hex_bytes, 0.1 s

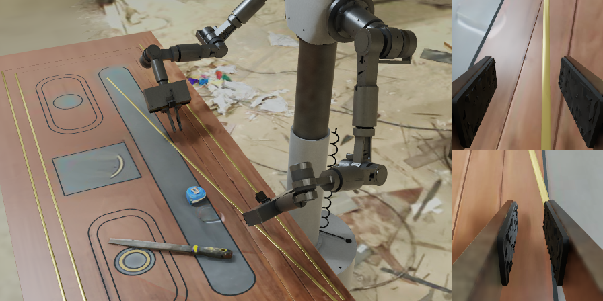R -184 1309 2013, 30 68 -67, -93 5 -37, 18. L 83 1304 1516, -43 69 58, 80 -1 60, 44. Base. Camera 1370, 0 57 82, 100 0 0

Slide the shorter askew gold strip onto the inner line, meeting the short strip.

88B86E8B084883D776CE57A185B8277EA82980087B800800810
